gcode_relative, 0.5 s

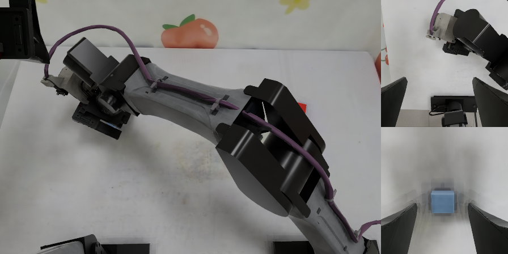R 310 219 24, 16 48 -86, 94 -33 -1, 68. L 276 277 326, 50 1 -86, -1 -100 -1, 87. Camera 59 48 614, 36 -1 -93, -1 -100 1

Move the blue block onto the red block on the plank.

T1 G91 G1 X0.1 Y0.1 Z3.1 A0.0 B0.0 C0.0 S0.0
T2 G91 G1 X0.0 Y0.0 Z0.0 A0.0 B0.0 C0.0 S86.9
